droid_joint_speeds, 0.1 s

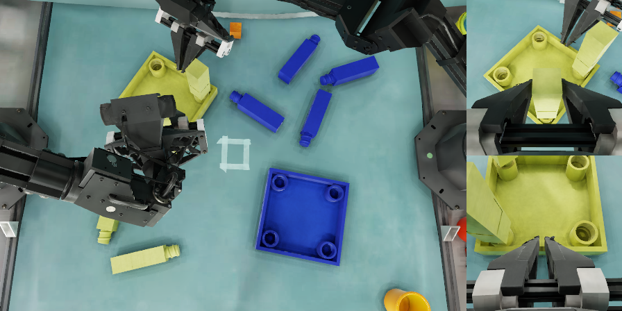R joints -33 64 -52 48 84 -101, 194 104 44, -63 38 -67, 51 86 1, 5. L joints -16 16 21 47 84 -134, 58 127 125, 80 11 -59, 15 -99 1, 30. Camera -131 7 668, 21 -1 -98, 0 -100 1

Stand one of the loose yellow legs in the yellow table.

[0.00, 0.02, -0.02, -0.01, 0.03, 0.04, 0.93, -0.18, 0.22, -0.08, 0.15, 0.26, -0.17, 0.75]
